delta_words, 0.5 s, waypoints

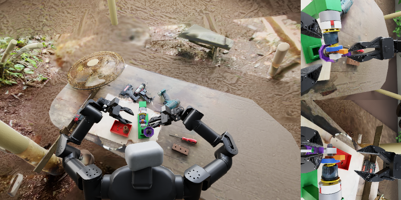R 16 1158 560, -82 58 -2, -3 -1 100, 14. L -107 1140 592, 81 57 -14, -17 0 -99, 58. Camera 1357, 2 83 55, 100 -2 0

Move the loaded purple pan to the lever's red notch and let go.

R right 21 up 8 away 2 ccw 1 tipleft 1 close 14 L right 0 open 1
